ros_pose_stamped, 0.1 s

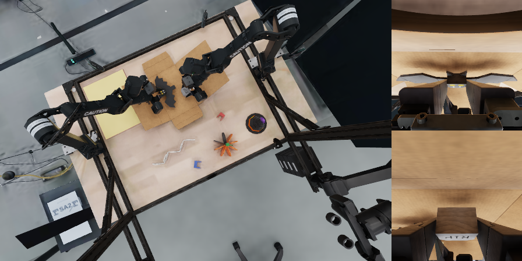R 67 -63 37, -5 65 -76, -100 -8 0, 42. L 114 47 40, 5 -76 -65, 100 7 -1, 26. Camera -201 4 871, 8 -3 -100, -43 -90 -1
right_pose: {position: {x: 0.0666, y: -0.0633, z: 0.0366}, orientation: {x: -0.688, y: 0.637, z: 0.256, w: 0.234}}
right_gripper: {position: 0.0420}
left_pose: {position: {x: 0.1138, y: 0.0471, z: 0.0397}, orientation: {x: 0.617, y: 0.667, z: -0.287, w: 0.304}}
left_gripper: {position: 0.0256}

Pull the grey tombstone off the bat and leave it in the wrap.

right_pose: {position: {x: 0.0517, y: -0.0647, z: 0.0374}, orientation: {x: -0.688, y: 0.638, z: 0.256, w: 0.233}}
right_gripper: {position: 0.0000}
left_pose: {position: {x: 0.1135, y: 0.0465, z: 0.0355}, orientation: {x: 0.618, y: 0.666, z: -0.285, w: 0.306}}
left_gripper: {position: 0.0000}
